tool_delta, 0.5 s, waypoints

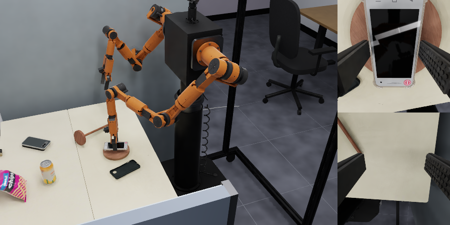R -390 1122 1917, -23 96 -13, -39 4 92, 72. L -288 1270 1541, 1 100 0, -4 0 100, 62. Base. Camera 1319, 0 56 83, 100 0 0

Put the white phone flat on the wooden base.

R500500500 L503501505500500500485 B500500500
